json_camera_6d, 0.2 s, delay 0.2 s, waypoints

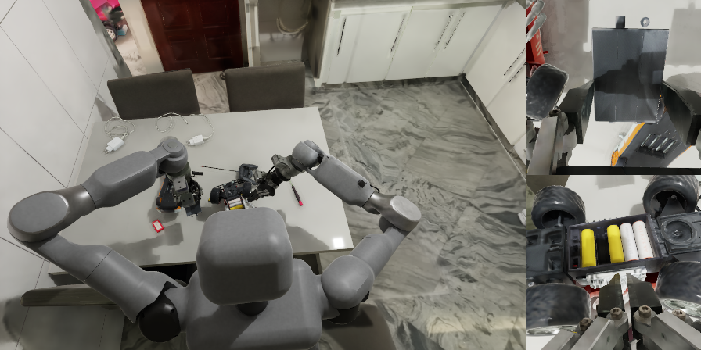R -53 98 1173, -68 57 45, -30 -79 54, 7. L -268 106 1132, 1 55 83, -95 28 -17, 55. Camera 1163, -1 -55 -84
{"right": {"position": [-0.053, 0.098, 1.173], "rotation": [-0.666, -0.237, -0.707, -0.296, -0.786, 0.543], "gripper": 0.007}, "left": {"position": [-0.268, 0.106, 1.132], "rotation": [0.323, 0.788, -0.524, -0.946, 0.276, -0.169], "gripper": 0.055}}

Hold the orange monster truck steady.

{"right": {"position": [-0.088, 0.102, 1.156], "rotation": [-0.859, 0.017, -0.512, -0.326, -0.789, 0.520], "gripper": 0.018}, "left": {"position": [-0.268, 0.106, 1.132], "rotation": [0.313, 0.791, -0.526, -0.950, 0.267, -0.163], "gripper": 0.014}}
